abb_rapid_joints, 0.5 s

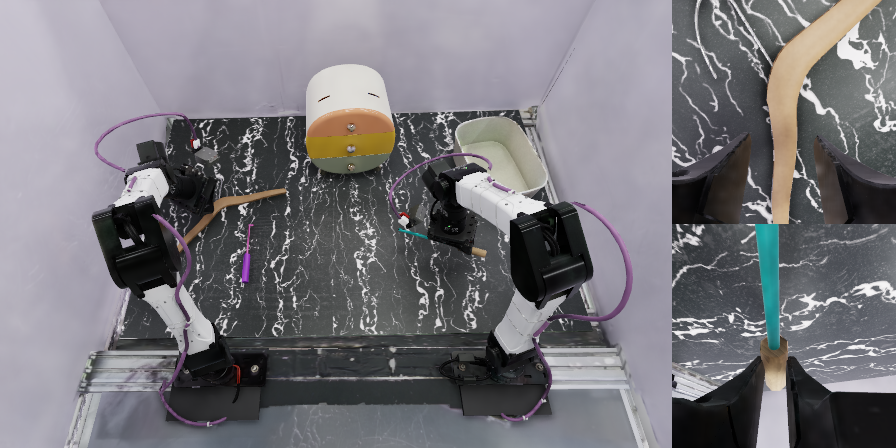R joints 19 101 69 -63 7 -49, 268 -264 65, -4 -16 -99, 93 -36 3, 17. L joints 19 109 76 -34 26 45, 409 394 62, 48 -30 -83, -52 -85 1, 48. Camera -178 25 951, 50 2 -86, 0 -100 -3
T_ROB_R: MoveAbsJ [19.1,100.6,68.6,-62.9,7.5,-48.8], vmax, fine, tool0;
T_ROB_R: g_MoveTo 16.7;
T_ROB_L: MoveAbsJ [19.0,108.6,76.5,-34.5,25.6,44.9], vmax, fine, tool0;
T_ROB_L: g_MoveTo 48.4;

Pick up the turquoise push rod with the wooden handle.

T_ROB_R: MoveAbsJ [25.2,116.9,88.4,-71.3,2.1,-15.0], vmax, fine, tool0;
T_ROB_R: g_MoveTo 0.0;
T_ROB_L: g_MoveTo 48.9;
